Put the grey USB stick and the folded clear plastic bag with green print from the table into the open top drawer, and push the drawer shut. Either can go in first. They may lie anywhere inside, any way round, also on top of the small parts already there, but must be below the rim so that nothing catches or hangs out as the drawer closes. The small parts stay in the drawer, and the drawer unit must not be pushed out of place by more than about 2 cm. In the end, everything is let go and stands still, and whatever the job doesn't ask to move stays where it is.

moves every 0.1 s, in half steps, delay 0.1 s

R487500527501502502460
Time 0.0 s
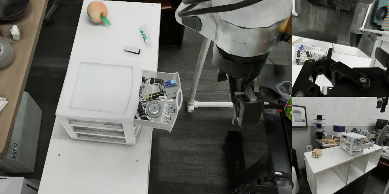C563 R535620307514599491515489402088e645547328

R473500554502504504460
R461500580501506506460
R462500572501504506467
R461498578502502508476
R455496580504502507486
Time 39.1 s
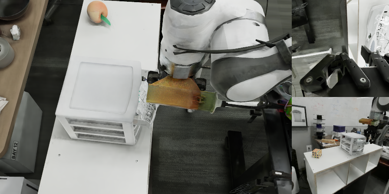C563 R515674337499600501401499516038e620551330

R452510506
R455510504
R457510503
R457510503
R460510504
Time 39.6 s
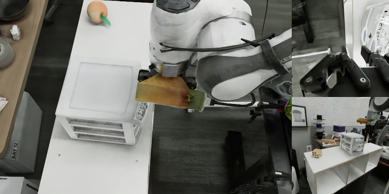C563 R510674338500600501401499516038e616553329

R466510504
R471510501
R476510501
R478510500
R479510499
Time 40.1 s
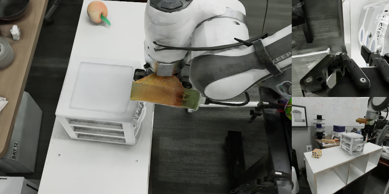C563 R508674338500600501401500516038e613554329

R479510499
R482510500
R487508500
R491506500
hold
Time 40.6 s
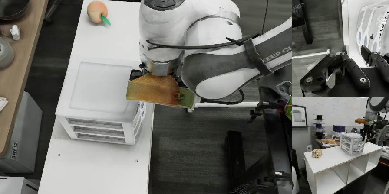C563 R506675338500600499401500515037e611555329

R496496500
R496494502
R496494502
R496494502
R498494501
R498496501
R498496501
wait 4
R533468495
R564438490
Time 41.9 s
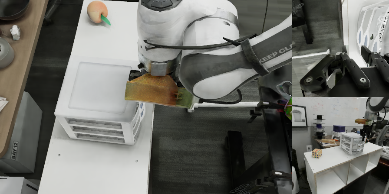C563 R505675338500600499401501515037e612555329

R572396489
R581368489
R571400489
R558444491
R546490493504502494500
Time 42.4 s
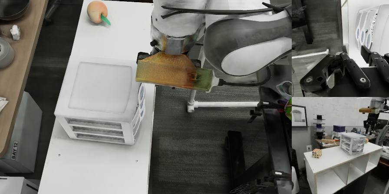C563 R510656337497600497401497514037e624550331

R538518495505502493500
R531526496506502490500
R527522496507502492500
R520516495504500494500
R513508496
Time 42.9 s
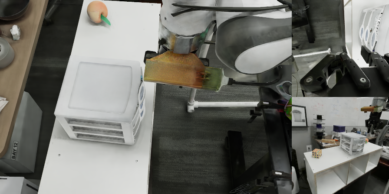C563 R514656337498600499401499514037e628549331

R506500499
R503496501
R501496502
R500496500
R498496501
R498496501
R498496501
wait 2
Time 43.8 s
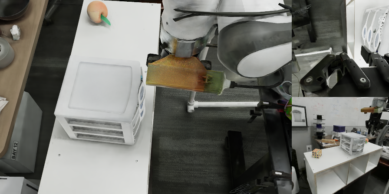C563 R515657337500600499401500514037e628549331

hold
hold
hold
hold
hold
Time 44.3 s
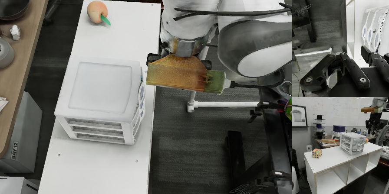C563 R515657337500600499401500514037e628549331

hold
hold
hold
hold
hold
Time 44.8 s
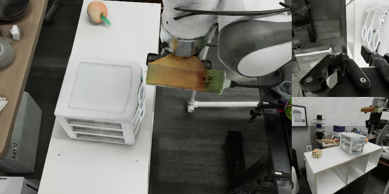C563 R515656337500600499401500514037e628549331

hold
hold
hold
hold
hold
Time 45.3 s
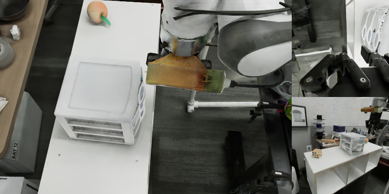C563 R515656337500600499401500514037e628549331

done
